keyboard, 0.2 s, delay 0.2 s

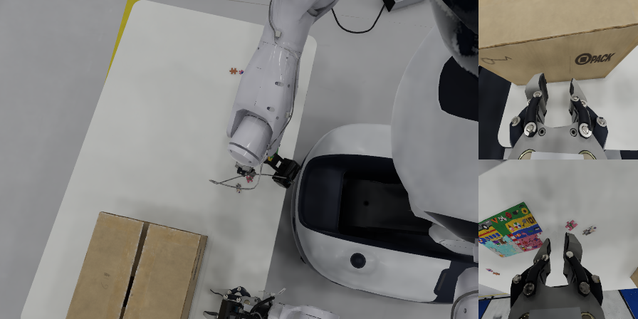R 27 933 209, 2 100 1, -53 1 -85, 23. L -63 855 -128, -90 38 20, 26 11 96, 41. Camera 968, 0 97 23, 100 0 0

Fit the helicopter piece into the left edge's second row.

R> d1 f4 s11 q16
